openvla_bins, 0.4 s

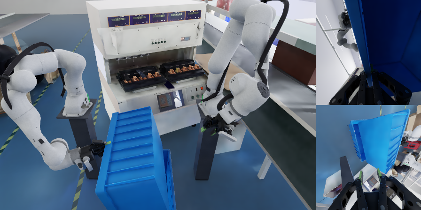R 249 133 989, -45 56 69, -89 -37 -28, 51. L -288 234 1182, 93 -32 15, 19 81 56, 16. Camera 800, 0 -83 -55

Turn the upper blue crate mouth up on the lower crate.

132 128 109 125 132 121 167 165 125 128 128 119 141 1
